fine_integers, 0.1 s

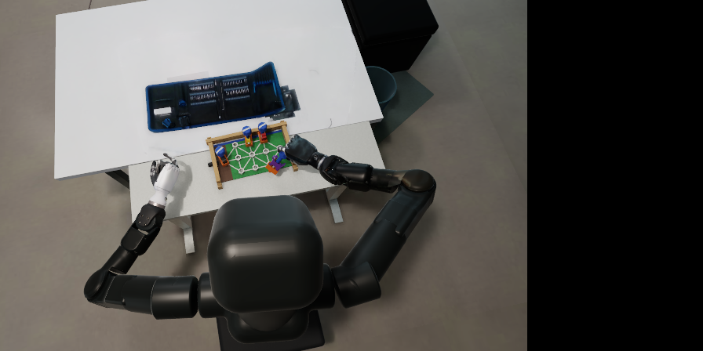R 436 -101 116, 12 49 -86, 53 70 48, 33, tips -33 84 168, -36 140 179, -33 94 115, -52 95 113, -70 99 108. L 440 329 154, 88 43 -19, 47 -87 17, 35, tips 3 88 165, 5 145 178, 14 99 112, 32 102 111, 50 107 111. Camera 25 -5 1151, 31 -2 -95, -8 -100 -1
43602,-10054,11617,-8748,-28733,-8163,3253,-3331,8447,16807,-3619,13956,17889,-3314,9360,11516,-5197,9489,11280,-7020,9856,10843,44045,32901,15351,-21799,-7152,-18737,3484,324,8799,16451,531,14468,17754,1356,9928,11152,3207,10232,11083,4953,10709,11051

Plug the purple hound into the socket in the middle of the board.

45014,-6779,13213,-6029,-31007,-7479,0,-3333,8429,16810,-3619,13961,17889,-3314,9360,11516,-5197,9489,11279,-7017,9857,10837,44034,32915,15336,-21792,-7178,-18759,4120,328,8875,16431,532,14430,17747,1356,9928,11152,3207,10232,11083,4953,10709,11051
